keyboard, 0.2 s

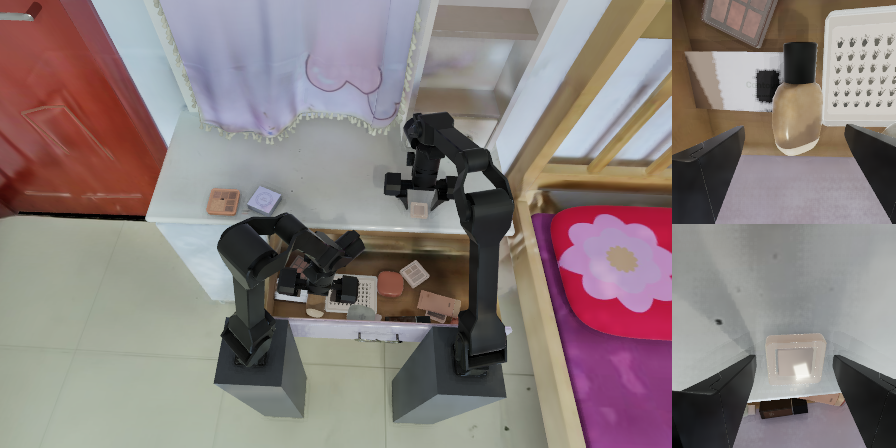R 218 857 557, 4 98 -18, 99 -7 -12, 57. L -46 953 353, -13 99 2, 99 13 -9, 75. Camera 876, 1 86 51, 100 -1 0

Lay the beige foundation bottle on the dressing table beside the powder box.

R> x1 L> a1 f16 w1 q1 l1
